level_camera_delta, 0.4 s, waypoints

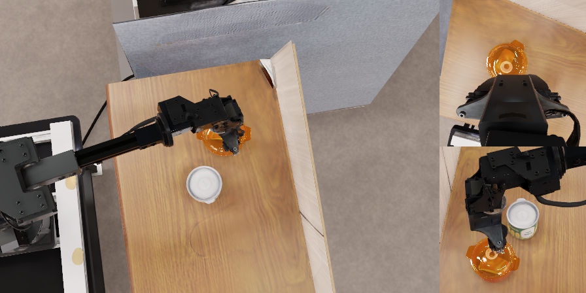R 5 789 164, 7 100 3, 49 -1 -87, 41. Camera 915, 0 99 17, 100 0 0

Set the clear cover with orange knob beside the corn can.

R506545515497500507499
